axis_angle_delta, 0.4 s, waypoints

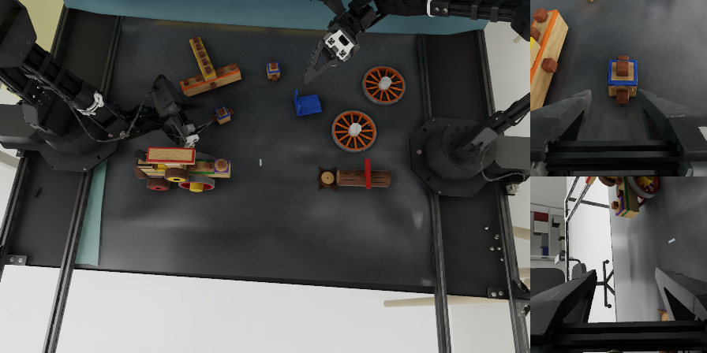R 87 -82 203, -63 66 -41, 52 -3 -85, 54. L 64 156 47, 47 -72 -51, -85 -53 -3, 42. Camera -307 -14 811, 27 1 -96, 7 -100 1

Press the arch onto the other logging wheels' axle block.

right position: 0.1 -0.1 -0.1; rotation: -0.24 0.59 0.77 0.2; gripper: 5.4
left position: 0.2 -0.3 5.8; rotation: 0.49 0.87 0.00 11.4; gripper: 4.2
